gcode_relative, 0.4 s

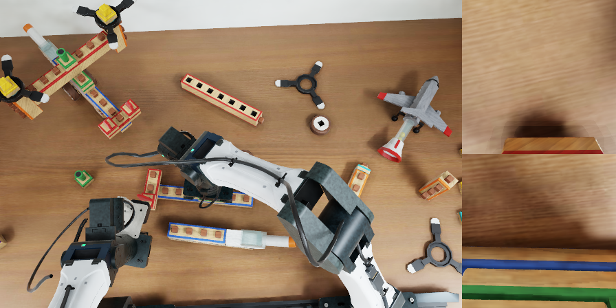R 269 66 39, 1 1 -100, -15 -99 -1, 63. L 166 233 23, 24 -7 -97, -21 -98 2, 31. Camera 30 27 893, 36 -1 -93, -5 -100 -1

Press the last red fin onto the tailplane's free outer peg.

T1 G91 G1 X0.0 Y0.0 Z0.0 A0.0 B0.0 C0.1 S22.4
T2 G91 G1 X13.6 Y1.5 Z102.2 A0.2 B-1.0 C0.4 S0.0
